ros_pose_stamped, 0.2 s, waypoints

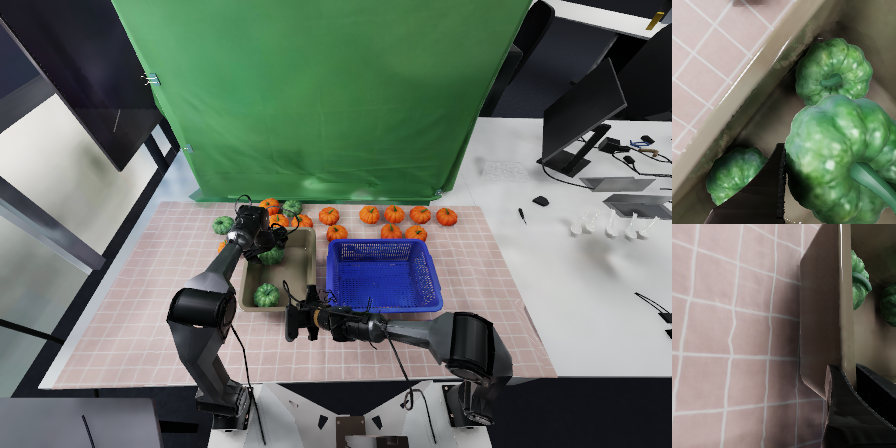R 224 139 87, 43 52 -74, 85 5 53, 12. L 393 246 122, 15 0 -99, 66 -74 10, 77. Camera -68 57 852, 62 -3 -78, -1 -100 3
right_pose: {position: {x: 0.2235, y: 0.1390, z: 0.0868}, orientation: {x: 0.587, y: 0.724, z: 0.363, w: 0.005}}
right_gripper: {position: 0.0118}
left_pose: {position: {x: 0.3933, y: 0.2462, z: 0.1223}, orientation: {x: 0.931, y: 0.357, z: 0.072, w: 0.027}}
left_gripper: {position: 0.0766}

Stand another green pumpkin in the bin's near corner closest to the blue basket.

right_pose: {position: {x: 0.2240, y: 0.1400, z: 0.0863}, orientation: {x: 0.586, y: 0.724, z: 0.364, w: 0.006}}
right_gripper: {position: 0.0059}
left_pose: {position: {x: 0.3454, y: 0.2118, z: 0.1087}, orientation: {x: 0.928, y: 0.368, z: 0.045, w: 0.031}}
left_gripper: {position: 0.0711}
